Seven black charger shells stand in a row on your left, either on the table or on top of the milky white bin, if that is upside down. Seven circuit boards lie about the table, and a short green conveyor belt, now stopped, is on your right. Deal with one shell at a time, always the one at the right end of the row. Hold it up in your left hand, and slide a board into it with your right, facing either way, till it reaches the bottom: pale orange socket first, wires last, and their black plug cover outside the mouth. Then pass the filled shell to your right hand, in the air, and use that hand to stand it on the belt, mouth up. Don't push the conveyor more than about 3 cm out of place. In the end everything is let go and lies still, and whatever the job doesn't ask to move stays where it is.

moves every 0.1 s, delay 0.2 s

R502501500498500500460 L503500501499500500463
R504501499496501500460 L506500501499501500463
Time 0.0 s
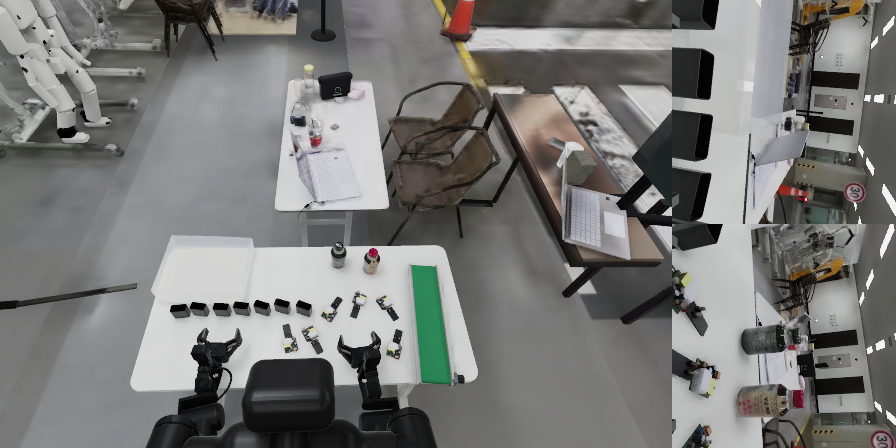C551 R522805372480511597598511518107e544766240 L407805375504510599599490497107e421769242

R509502498492502500465e522496494 L514500502498502501471e484498498
R512504496488503501484e530495494 L519501503497502502490e479498498
R512503496486502500495 L527501504496504503500
R513504495484503501500 L531501505495504502500
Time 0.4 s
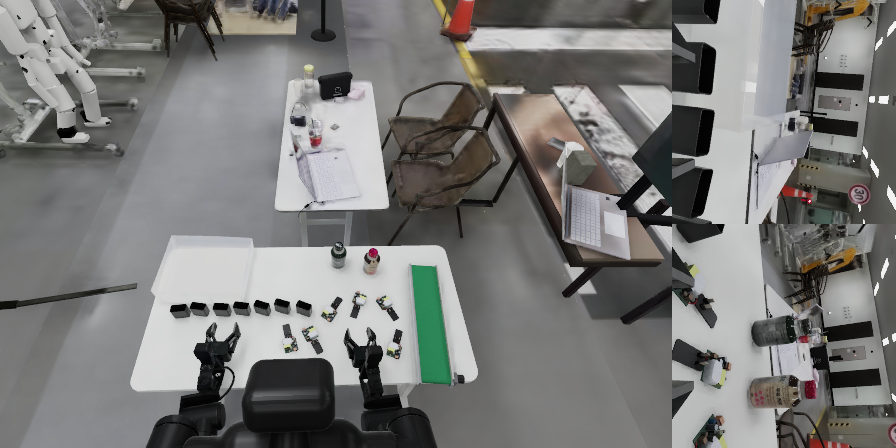C551 R525807372484523596598514513064e549765239 L411805376505513599600491497071e419769241

R518503496483504501500e526496502 L533500506495504502500e487499505
R519502496483505500500e530497508 L533499507496503502500e482499508
R518501498483503499500 L534499507496505502500
R517499501483503500500 L535499507495505502500
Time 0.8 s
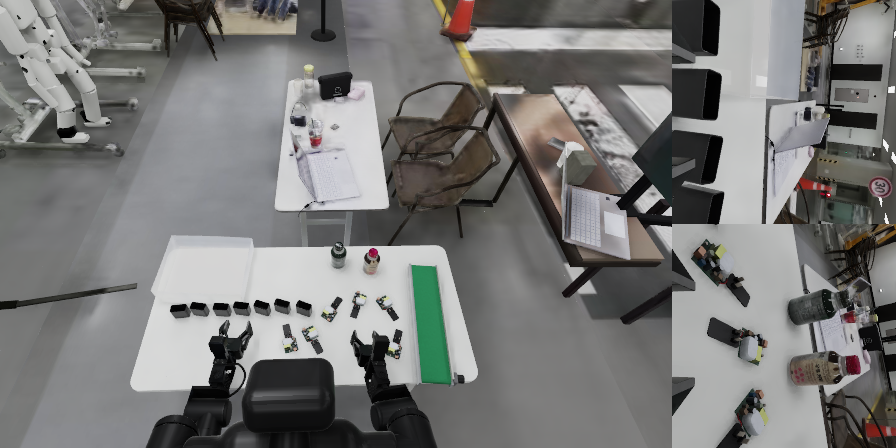C551 R532811370489548587599517503063e556764240 L423806378508521597600494493071e415769242

R520498502484504500500 L533498508495504502500
R520497503485505501500e508505527 L533497508496503502500e487500517
R520499502484505501500e507505532 L533498507496503502500e483500519
R522499503484504500500 L534499507496505503500
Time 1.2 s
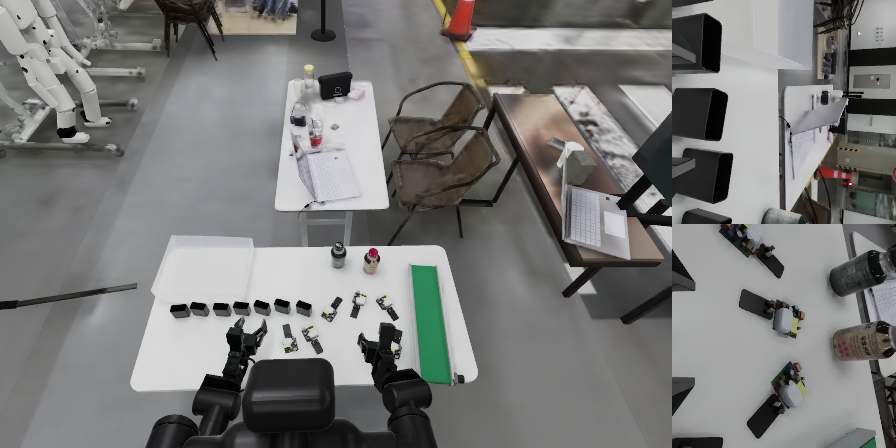C551 R538813368493569572598517493063e560765248 L435807381511529595599495490071e413769247

R521500503484505500500 L534498507496505502500
R520500503484506501500 L533498508496504502500e499502521
R519500503484506502500e494503546 L532498508496503502500e498501523
R519500504484506502500e496499548 L533498508495504502500
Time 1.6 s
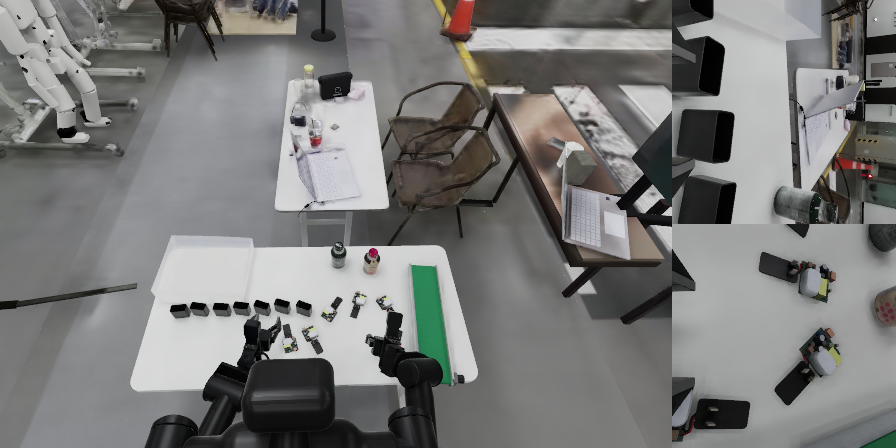C551 R546815366497586551598512484063e558767262 L448808384515537592599497485071e411770254

R522503502483505500500 L533499507495504502500
R517502503483505502500 L533498508496504501500
R516502503484505502500e519488535 L530499507496503502500e502499526
R516503501486504501500e543482519 L525499506496502502500e498498525
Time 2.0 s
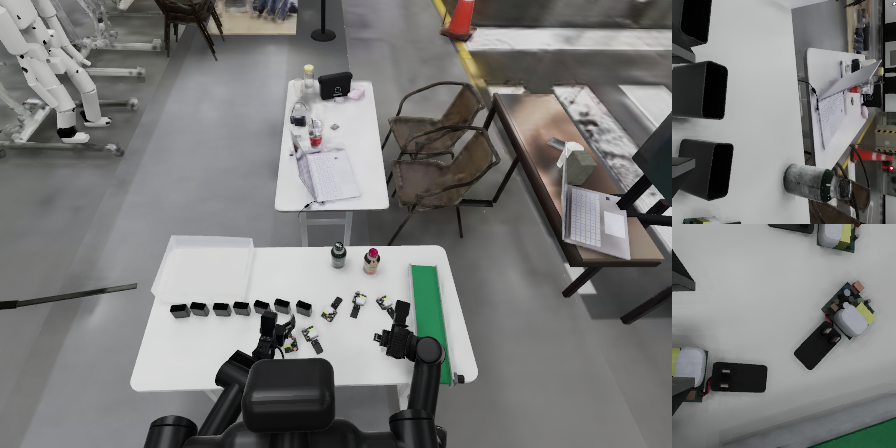C551 R552816365499596528596508474063e558766278 L460809387519544588598499480071e412770262

R513503500489502500500 L520498506498503502500
R511504497493500497500 L511499504
R506502499495500499500e522487506 L510500502498501501500
R505501499495501500500e522486507 L511501502e496497514
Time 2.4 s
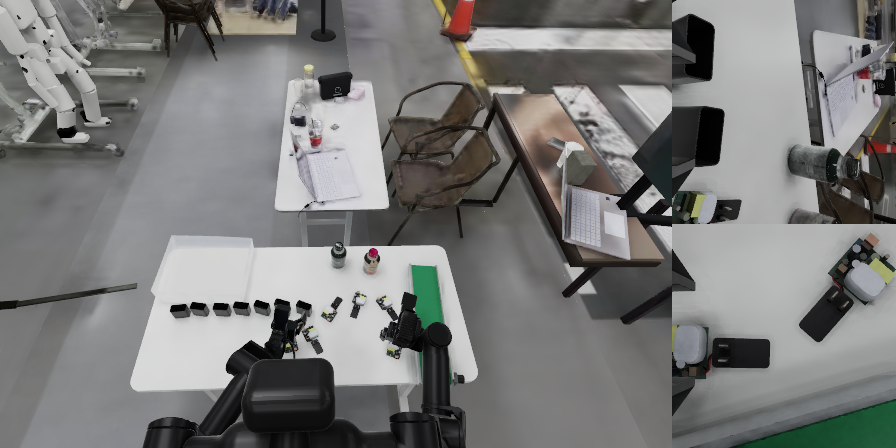C551 R557818365500599512595504469063e569761286 L468809389520547586597499477071e413770270

R509501500495501499500 L512498503499501500500e494496516
R505501500495501499500 L508500503499502501500
R504500501496501500500 L507500502
R505500501496500499500 L508500501499501501500
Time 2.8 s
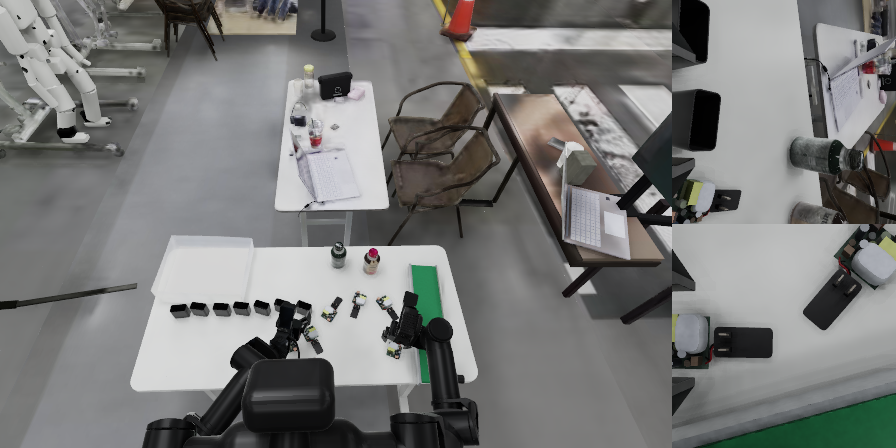C551 R559818364499600505594502467063e576756288 L472809390521550584597500476071e413769274

R505501500496501499500e514487507 L509500501e497497512
R505500501e514488505 L507500502499501500500e494496513
R504499500 L502500502
hold
